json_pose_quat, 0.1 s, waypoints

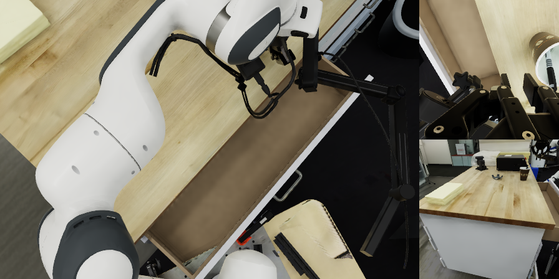R 457 -320 379, 2 -18 -98, 100 6 1, 24. Camera 139 -9 1207, 23 -11 -97, -44 -90 0
{"arm": {"position": [0.457, -0.320, 0.379], "rotation": [0.068, 0.684, 0.724, -0.058], "gripper": 0.024}}

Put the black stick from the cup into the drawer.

{"arm": {"position": [0.484, -0.329, 0.380], "rotation": [0.078, 0.695, 0.712, -0.072]}}
